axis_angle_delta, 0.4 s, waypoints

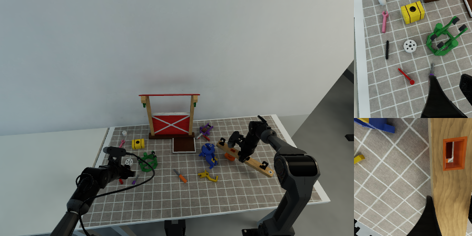R 339 -315 77, -1 0 -100, 76 -66 -1, 36. L 267 251 165, 51 -13 -85, -24 -97 0, 34. Camera -101 43 889, 67 -4 -75, -6 -100 0

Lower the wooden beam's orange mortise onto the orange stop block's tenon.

right position: 0.5 0.1 0.9; rotation: 0.07 -1.00 0.04 1.6; gripper: 0.0
left position: 0.0 0.0 0.0; gripper: 3.3
